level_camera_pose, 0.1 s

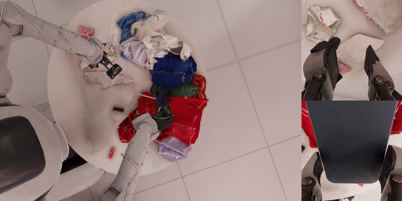R 2 1429 -14, 8 100 2, 51 -2 -86, 77. L -244 1441 290, 0 100 0, -69 0 -72, 29. Camera 1575, 0 100 8, 100 0 0
R501857246508600502551498414077 L439860323500600500431500428029

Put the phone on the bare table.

R497858238508600502548498412037
